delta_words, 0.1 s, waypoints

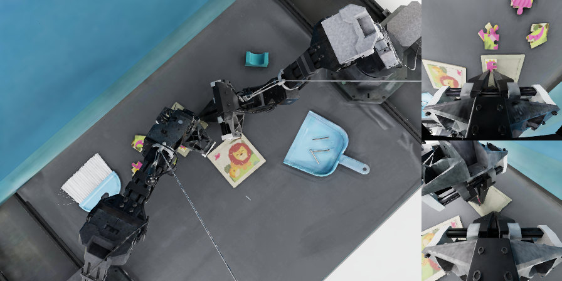R -28 1380 279, -84 52 -17, -20 -1 98, 0. L -62 1381 229, 1 100 0, -81 1 58, 6. Camera 1396, 0 99 16, 100 0 0

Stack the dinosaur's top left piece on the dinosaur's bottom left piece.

L right 2 up 15 away 4 tipaway 1 tipright 1 close 6
